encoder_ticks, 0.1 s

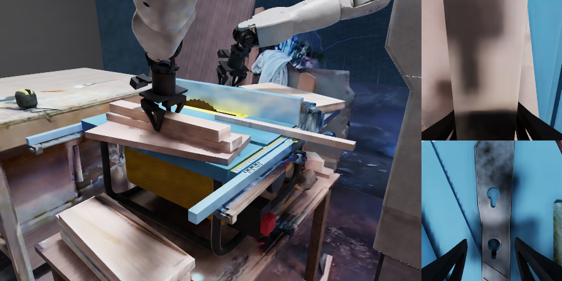R joints -61 -35 84 73 -126 -17 -57, 732 -173 368, 42 -8 -90, -34 -94 -7, 58. L joints 62 60 -91 -94 130 37 -45, 571 291 362, 18 -10 -98, 6 -99 11, 54. Camera -21 783 617, 61 -70 -37, -75 -66 0
1352,1654,2999,2878,610,1854,1394,58,2758,2727,1014,975,3525,2463,1534,54

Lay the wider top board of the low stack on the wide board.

1374,1595,2951,2949,603,1864,1403,58,2757,2724,1011,977,3522,2467,1534,81
